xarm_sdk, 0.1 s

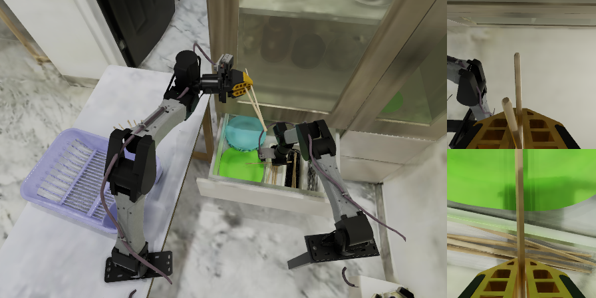R 445 -229 -315, 0 17 -99, 100 -6 -1, 3. L 430 -64 280, -9 -100 -1, 3 -1 100, 3. Camera -87 43 860, 47 -2 -88, -9 -100 -2
right.set_servo_cartesian([444.6, -228.6, -315.4, -179.4, -9.6, 86.2])
right.set_gripper_position(29)
left.set_servo_cartesian([430.2, -64.0, 280.3, 90.5, 1.6, -5.4])
left.set_gripper_position(26)

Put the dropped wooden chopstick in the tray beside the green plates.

right.set_servo_cartesian([444.3, -229.6, -294.2, -179.6, -9.6, 85.5])
right.set_gripper_position(0)
left.set_servo_cartesian([430.1, -64.0, 280.3, 90.5, 1.5, -5.5])
left.set_gripper_position(0)
